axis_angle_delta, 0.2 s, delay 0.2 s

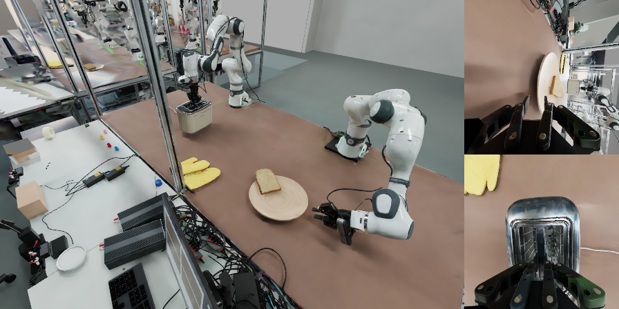R 535 -418 215, 0 0 -100, 11 -99 0, 11. L 652 636 72, 9 -89 -46, 5 -45 89, 34. Camera 1385 832 925, -55 -56 -61, -71 70 0

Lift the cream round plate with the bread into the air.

right gripper: 0.0
left position: 0.0 0.0 0.0; gripper: 3.4
